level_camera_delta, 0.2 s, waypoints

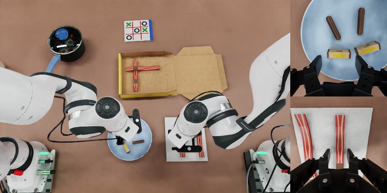R 152 1002 195, 2 100 -2, -100 2 -1, 44. L -120 975 212, 0 100 0, 15 1 -99, 65. Camera 1032, -1 93 36, 100 1 0

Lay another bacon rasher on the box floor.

R496501500502500502499 L500500500500500500499
